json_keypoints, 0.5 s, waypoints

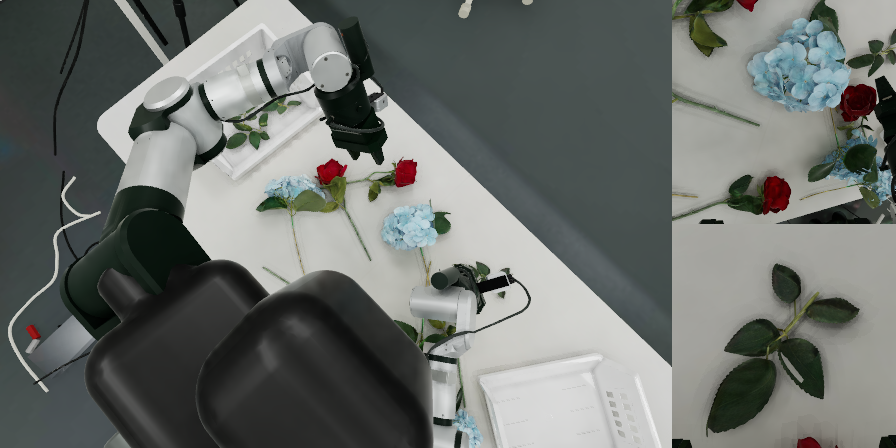R 414 -208 88, 50 -25 -83, -45 -90 0, 82. L 401 183 301, -3 -54 -84, 32 -80 50, 50. Camera 153 20 1056, 13 13 -98, 72 -69 0
{"right": {"points": [354.1, -177.9, 187.6, 437.2, -162.3, 88.3, 391.6, -253.9, 88.4]}, "left": {"points": [404.9, 247.8, 401.6, 412.1, 155.0, 318.2, 389.9, 211.2, 283.0]}}

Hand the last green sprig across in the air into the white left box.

{"right": {"points": [413.2, -198.8, 119.4, 495.8, -184.4, 19.3, 449.7, -276.3, 20.9]}, "left": {"points": [404.8, 247.7, 401.4, 412.0, 154.8, 318.1, 389.7, 211.3, 282.7]}}
